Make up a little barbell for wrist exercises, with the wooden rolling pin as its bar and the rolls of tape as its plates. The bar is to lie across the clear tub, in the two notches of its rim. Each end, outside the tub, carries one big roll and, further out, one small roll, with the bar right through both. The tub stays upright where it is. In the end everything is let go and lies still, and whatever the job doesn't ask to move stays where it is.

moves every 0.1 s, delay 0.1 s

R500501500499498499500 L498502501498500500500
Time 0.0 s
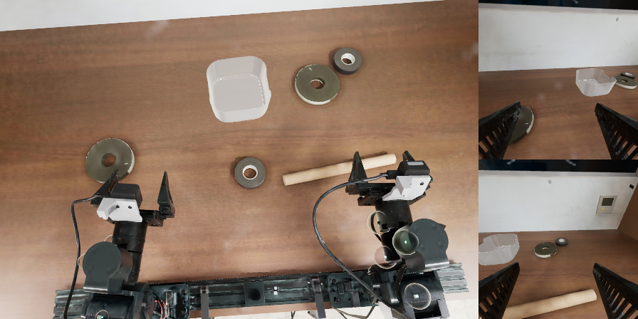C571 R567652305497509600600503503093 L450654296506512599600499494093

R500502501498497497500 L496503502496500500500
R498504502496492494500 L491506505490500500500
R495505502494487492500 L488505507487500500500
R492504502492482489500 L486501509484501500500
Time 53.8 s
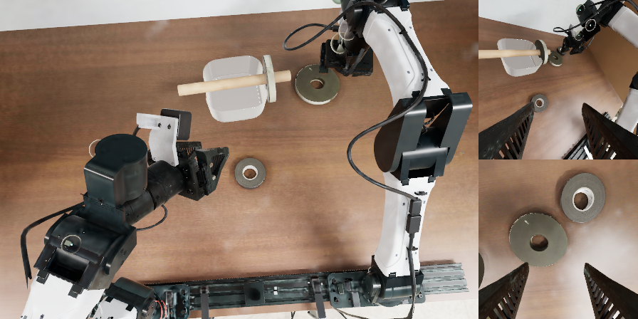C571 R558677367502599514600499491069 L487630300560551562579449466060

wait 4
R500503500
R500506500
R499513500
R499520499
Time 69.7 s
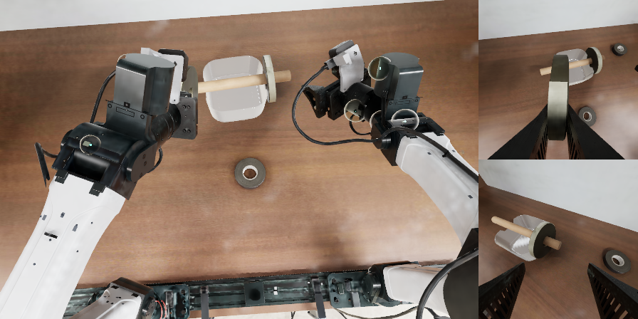C571 R542655351452552571585506553079 L470632324508575566599498490017

R540526533494521495507 L459508523499488521490
R541526532494521496500 L460510522498488521490
R542526532495521496505 L460516523498487521490
R542526531495522495505 L460519525499487521490
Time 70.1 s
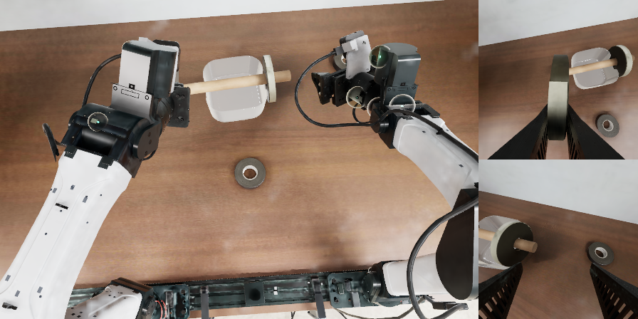C571 R549660359464556575592506539087 L464635329494576564599511496017

R541526529494521495500 L460521524500488520490
R541526528494521496500 L460528522499488520490
R541526527494521496500 L460536518497488520490
R541527525494521496500 L460546515494488520490
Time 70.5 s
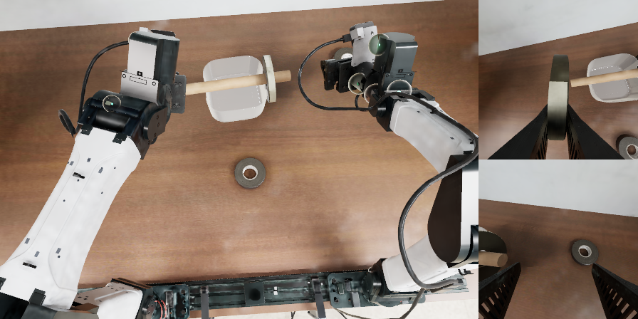C571 R557665369478559578597504524090 L458639338481572567597522504017

R538527521494519496500 L461552512492489520490
R536525518494517496500 L463552511493489519490
R533524515494516496500 L465548509493489518490
R526519509495512496500 L471546508493489517490
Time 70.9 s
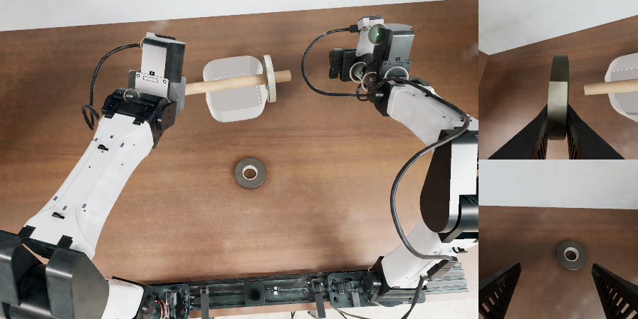C571 R565670378492562578600503509090 L452653346468570564594534509017

R521516502496509497500 L476543506494490516490
R517513499497507498500 L479535502495491515490
R516513499497506498500 L487528497495492513490
R515513499497505498500 L493521495496493512490
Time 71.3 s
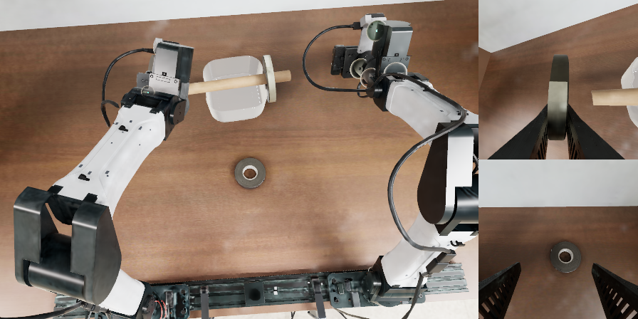C571 R567671379495563578600502505090 L450663350461570560591540512017

R515513499497505498500 L497518496497493511490
R512511499497504498500 L499515497498494509490
R507507499498502499500 L496510498499493508490
R503503499 L494506499500492508490
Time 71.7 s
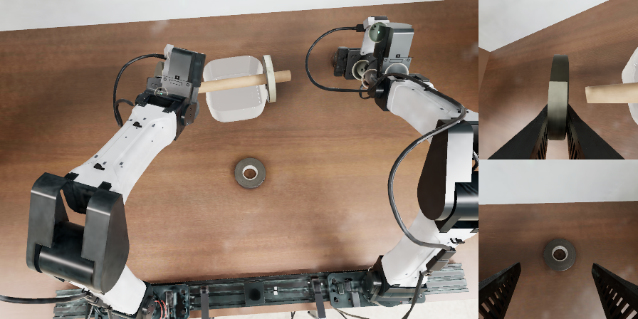C571 R570674378499565576600501501090 L454667350460571559590542510017

L494503499500492508490
L495501500500493508490
L495500500501493508490
L493499501501493508490
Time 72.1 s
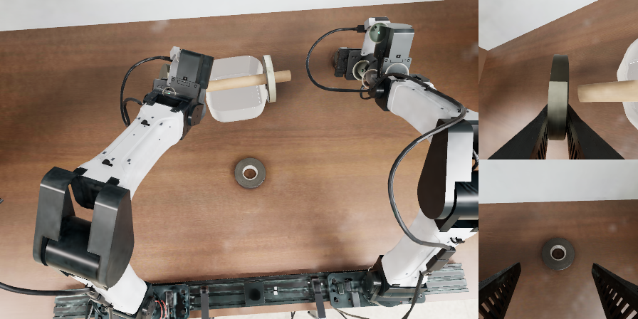C571 R570674378499565576600501501090 L456669350460571558590543510017

L490500500501493508490
L488500499500493509490
L486500499500493509490
L487500499500493509490
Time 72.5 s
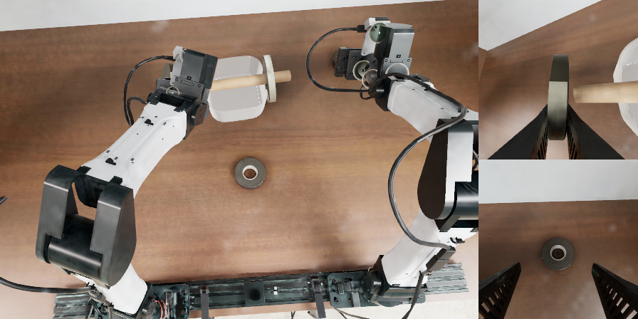C571 R571674378499565576600501501090 L457669350460570558590542511017

L487499499500494508490
L487499499500494508490
L488498499501494508490
L490498499501495507490
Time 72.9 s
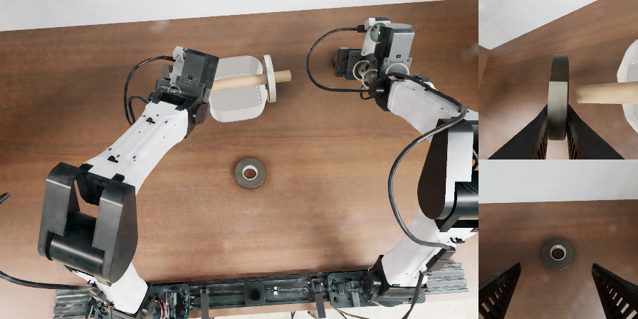C571 R571674378499565576600501501090 L456669350456570557588545513017

L492497499501496505490
L494496500501498503490
L497497500
hold
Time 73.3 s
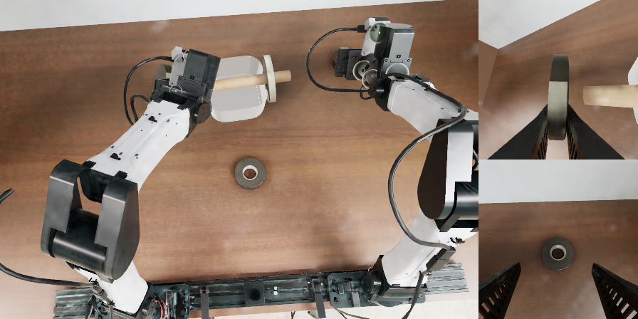C571 R571674378499565576600501501090 L454669350451567556586549516017

hold
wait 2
R500503501 L502500500
R500506502 L504500500
R500512504 L508499500500502500490
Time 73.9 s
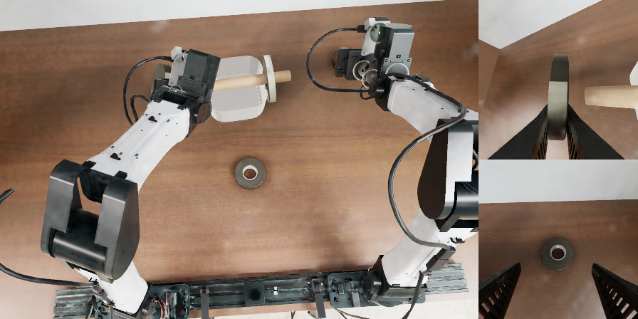C571 R571675378499565576600501501090 L454669350451567556586549516017

R500517506 L512498500501503500490
R500522506 L515499500501504500490
R500524505 L516499501500504499490
R500526502 L513500501500503500490
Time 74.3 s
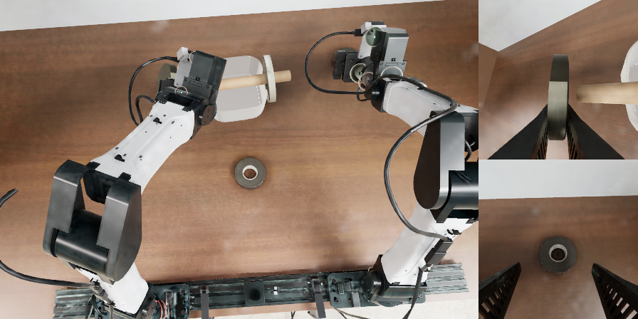C571 R571680380499565576600501501090 L457668349453567557586549514017

R500527499 L511502502500503500490
R500528498 L508506502
R500529497 L506509501498502500490
R500528499497500500500 L504510502
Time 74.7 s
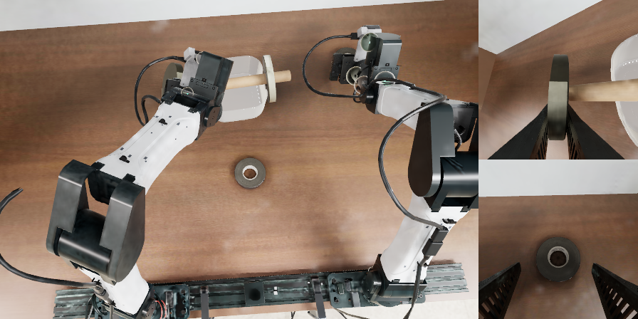C571 R570686383499563578600501501090 L460669350454567559586549512017

R500523501 L504509502498501500490
R500514502 L504507502
R500504508 L504505501
R500499512 L503504501
